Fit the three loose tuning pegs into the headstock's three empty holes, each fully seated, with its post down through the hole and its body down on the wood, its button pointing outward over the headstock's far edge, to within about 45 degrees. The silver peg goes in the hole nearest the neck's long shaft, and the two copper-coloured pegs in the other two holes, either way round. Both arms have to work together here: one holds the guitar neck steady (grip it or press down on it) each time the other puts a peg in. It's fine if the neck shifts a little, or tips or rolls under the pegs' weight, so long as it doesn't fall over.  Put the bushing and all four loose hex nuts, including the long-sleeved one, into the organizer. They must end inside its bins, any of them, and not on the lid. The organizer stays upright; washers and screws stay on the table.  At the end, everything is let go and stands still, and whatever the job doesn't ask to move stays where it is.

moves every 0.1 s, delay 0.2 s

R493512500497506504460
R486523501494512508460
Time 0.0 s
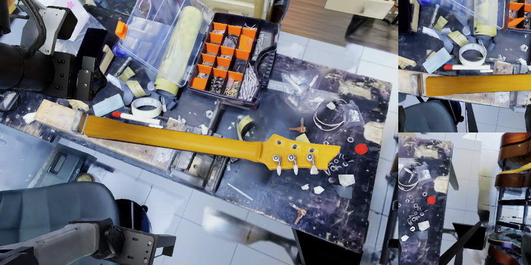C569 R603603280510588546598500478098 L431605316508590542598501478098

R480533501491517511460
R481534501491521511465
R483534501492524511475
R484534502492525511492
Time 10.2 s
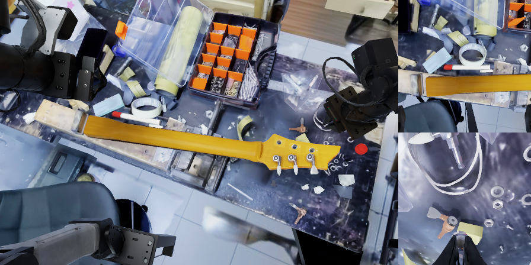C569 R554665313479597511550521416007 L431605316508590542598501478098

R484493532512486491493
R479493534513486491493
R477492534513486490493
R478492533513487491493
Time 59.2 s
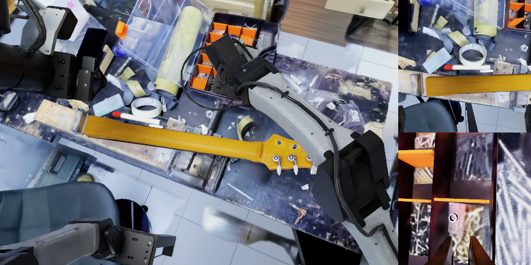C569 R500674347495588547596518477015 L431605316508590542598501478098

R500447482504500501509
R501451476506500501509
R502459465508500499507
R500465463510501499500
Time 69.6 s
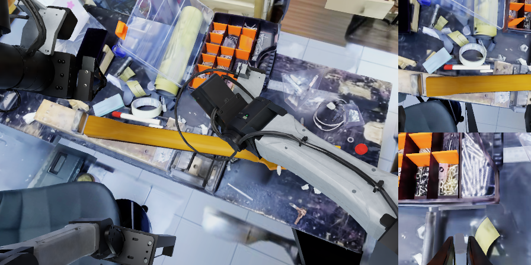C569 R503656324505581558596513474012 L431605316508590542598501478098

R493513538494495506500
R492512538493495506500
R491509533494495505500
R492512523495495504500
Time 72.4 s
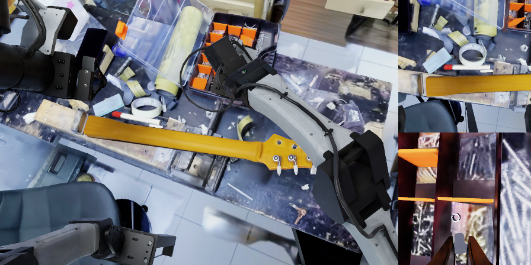C569 R499674347494587548596519478012 L431605316508590542598501478098

R500498500
R500498500
R500498500
R500498500
R500498500
R500498500
R500498500
R500498500
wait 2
R500498500
hold
R500498500500500501514 L505503498505504505460
R500498500500500501505 L511507496509508510460
R499483496 L514508494513511514460
R498469492500500500495 L512503497517511516471
R498467491 L505499503515507513481
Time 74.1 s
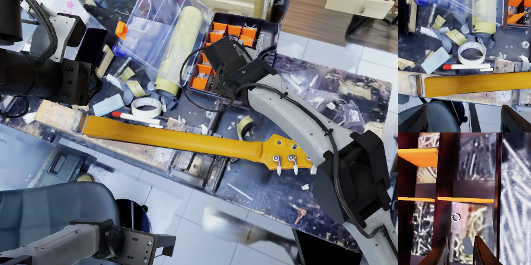C569 R499674347494587548596519478022 L433607315507590543597504475059

R497453490 L504500505516507514495
R498445488502499502500 L506502506517508516500
R501451481502495500505 L510505502518510518500
R504461475502492499505 L510502502520510519500
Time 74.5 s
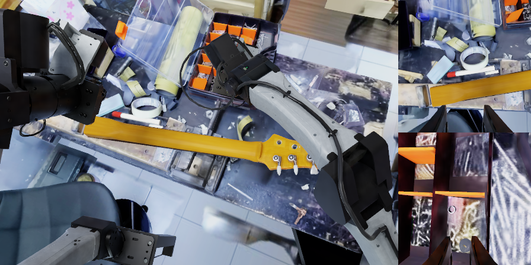C569 R501672346495589546596517477017 L438609312503585553592519465030

R507474463500487496500 L507499504520509518500
R505482459500484494500 L506498506519508517500
R499485466501484496500 L503496507516505513500
R497483466502483496500 L504496506516505513500
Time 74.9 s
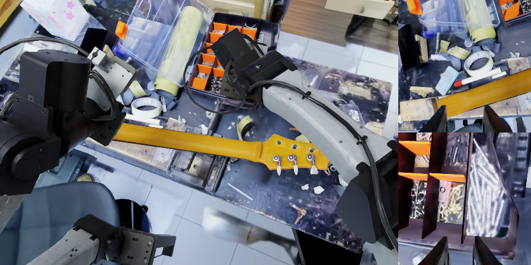C569 R506662336496590544598512483021 L444615308498575566579542455030

R498481465502481496500 L505497505516505513500
R500481464501482496500 L506498503515505512500
R500478463501481495500 L506497503515505512500
R500478462501481495500 L506497503516505512500
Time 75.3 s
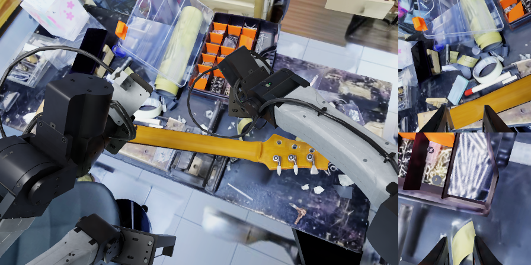C569 R509661326496591540600506495021 L446616308496567574570555454030

R501481461500481495500 L506497502515505512500
R502482459500481494500 L506497502516505512500
R504483457499481493500 L507496502516505512500
R505485457498482493500 L507496502515505511500
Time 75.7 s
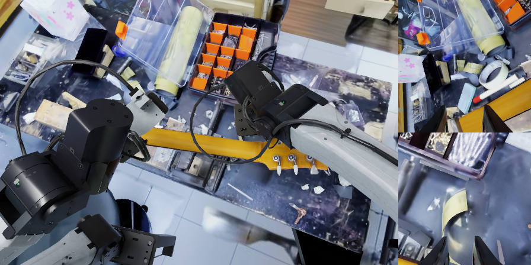C569 R512656313495592539599500514021 L450619306496557582556569454030

R507485456497481492500 L507496501515505511500
R509486454497481492500 L507495501516505511500
R509487455497482492500 L507496500515505510500
R510489453496482492500 L507496500516505510500
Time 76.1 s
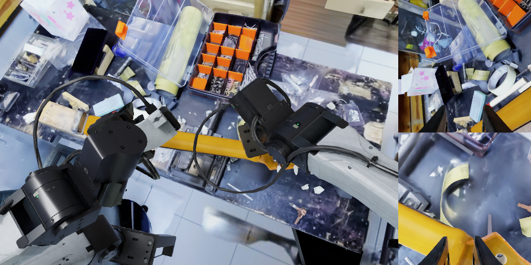C569 R514651302495593537595493531021 L453622305498547588543580458030

R511491452496481491500 L508495500516506510500
R513495454496482491500 L508496500515506510500
R515501453496482491500 L509494500515506510500
R517506455496482491500 L510494499516506510500
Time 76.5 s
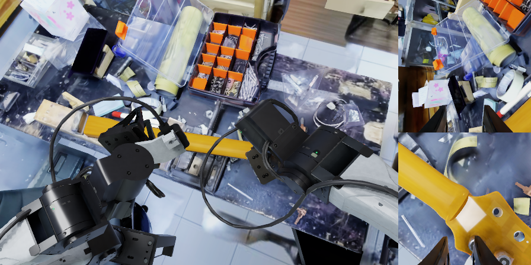C569 R518648289495594534588488546021 L456624304502536593529589464030

R518509458497483491500 L510495498515505510500
R518516464497482491500 L510495498515505509500
R519523468497482491500 L510493498515506509500
R518525474498482491500 L508493498514506508500
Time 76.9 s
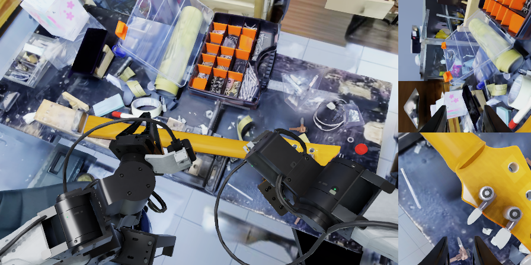C569 R522649278497595530579484559021 L458626303507527596516595472030

R516529479498482492500 L509493497515506508500
R512528486500482494500 L510492497514506507500
R510526490500484495500 L509493497513505507500
R506519494501487497500 L507490498511504504500
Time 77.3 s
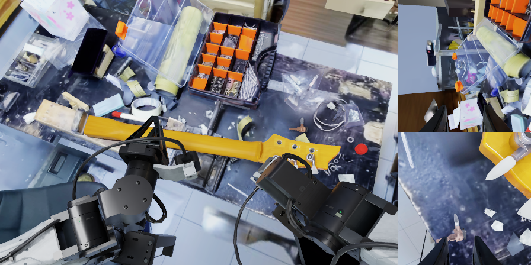C569 R531659268503597525565479573021 L462629301514517598501599483030

R503515499501490498500 L505490498510503503500
R501513500502492499500 L505492498509503502500
R501513500501493499500 L505495498508503502500
R502513500501495499500 L505496498507503502500
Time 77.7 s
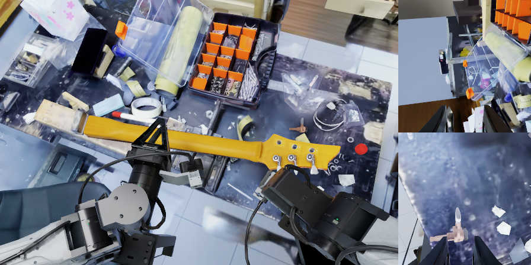C569 R533666266504597524556478580021 L464629301518510598493599491030

R502511500500496499500 L505496498506503501500
R503511500500497498500 L505496498505503501500
R504512500499497498500 L505496498505503501500
R504514499499497497500 L506497497504503501500
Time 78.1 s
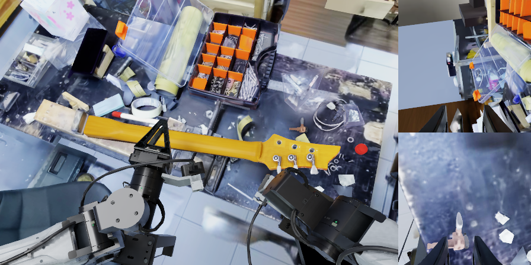C569 R533669266503597525551477583021 L465629301520505598488599498030

R505514498498497497500 L505498497504503501500
R504510498499498497500 L504498498503503500500
R503507498 L503498499502502499500
R503505498 L503497499502502498500
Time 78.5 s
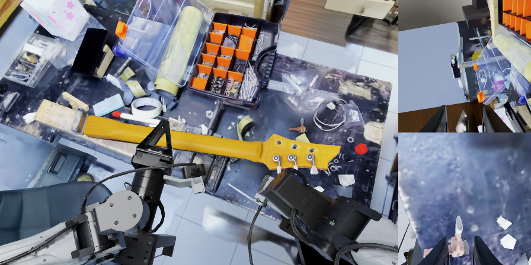C569 R534671266503597526549477584021 L466629300522503598485599501030

R504506497 L502497499
R504506497 L502498499
R504506497498500498500
R504504497
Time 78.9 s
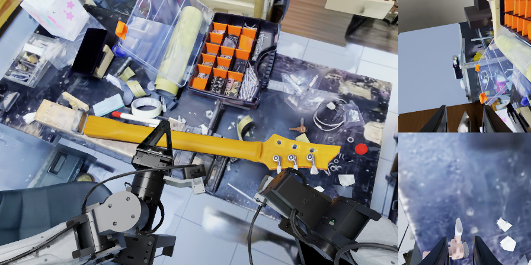C569 R534672266502597526549476584021 L466629300523501597485599502030

R503503498
R502501499
hold
hold
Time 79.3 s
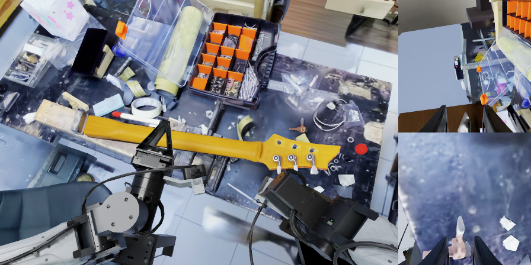C569 R534673266503597525548477584021 L466628300524500597486599503030

hold
R500503500
R500506501
R499508501
R499508503
R497508504
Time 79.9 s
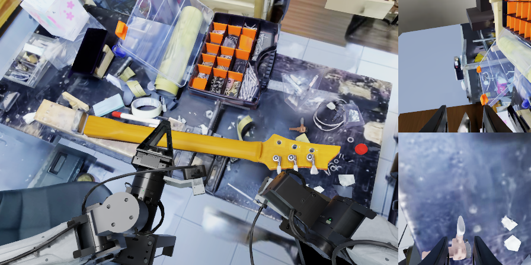C569 R535674266505597524548477585021 L466628300524500597486599503030

R497507505
R497508504
R497508505
R497508505
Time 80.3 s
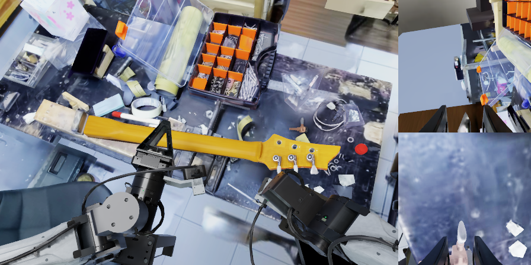C569 R535677266505597523548477585021 L466628300524500597486599503030

R497506504
R497503503
R496501503
R497500502
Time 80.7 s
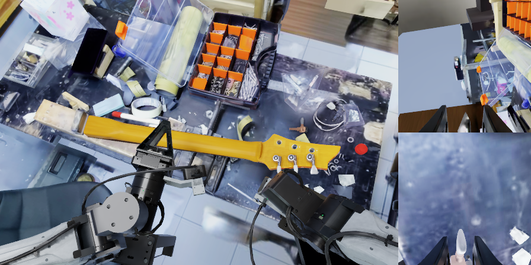C569 R535680267505597524548477585021 L466628300524500597486599503030

R497500502
R498500501
hold
hold
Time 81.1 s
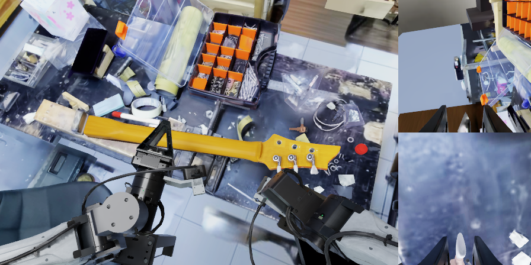C569 R535680267505597524548477584021 L466628300524500597486599503030

R500500499500500500478
R500500499500500500478
R500500499500500500493
hold
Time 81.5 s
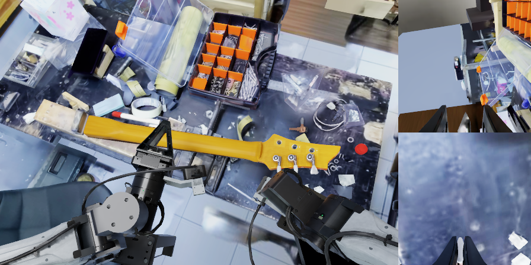C569 R535680268504597525548476584006 L466628300524500597486599503030

hold
hold
hold
hold
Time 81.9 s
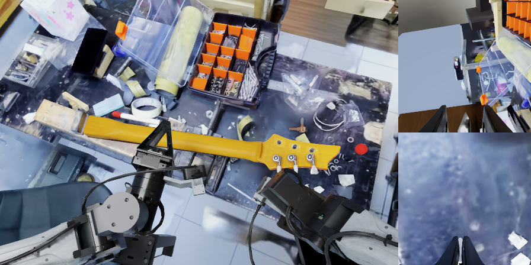C569 R535680268504597525548476584005 L466628300524500597486599503030

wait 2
R499487496
R498475493
R499467495499508501495
R497462500499516504495
R497465504498522505495
R500471502496525505495
